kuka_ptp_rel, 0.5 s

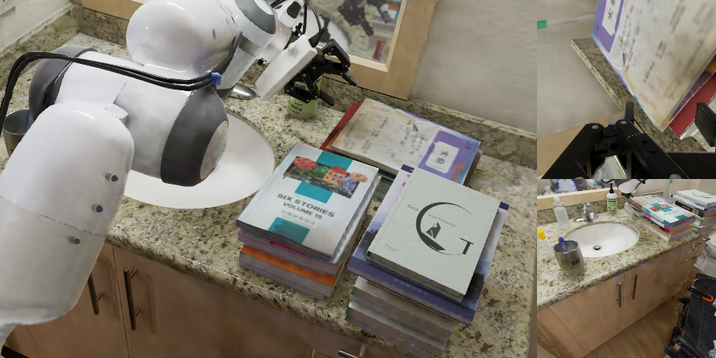R joints -32 51 10 -65 -70 118 13, 505 683 148, 81 -7 -58, -58 8 -81, 60. Camera 210 -266 813, 13 72 -68, 99 -10 8

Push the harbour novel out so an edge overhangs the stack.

PTP_REL {A1 -9.66, A2 -9.74, A3 3.61, A4 -8.49, A5 11.88, A6 3.07, A7 -4.41}
GRIP(60.2)
